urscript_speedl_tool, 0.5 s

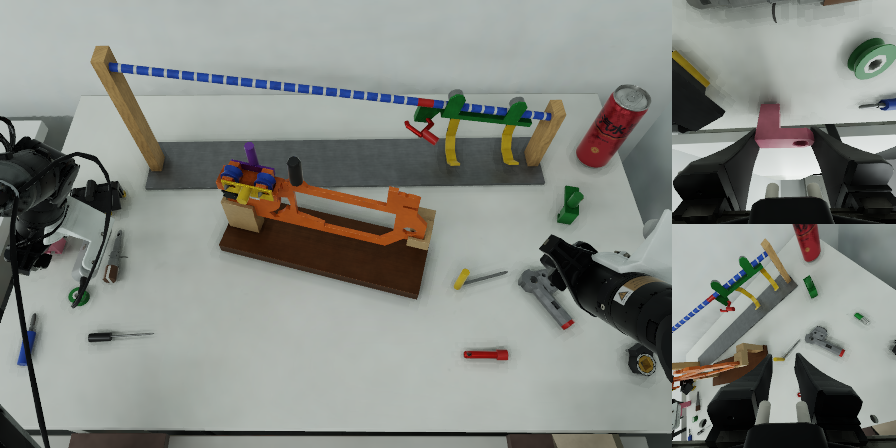R 256 531 248, -9 75 66, 77 47 -43, 26. L -461 663 350, -50 87 1, -5 -2 -100, 60. Camera 705, -1 87 50, 100 1 0

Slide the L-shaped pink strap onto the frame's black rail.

speedl(in_tool([0.000, 0.000, 0.000, 0.00, 0.00, 0.00]), a=5) # right
rq_move(179) # right
speedl(in_tool([-0.022, -0.009, -0.040, 0.05, 0.02, 0.01]), a=5) # left
rq_move(116) # left
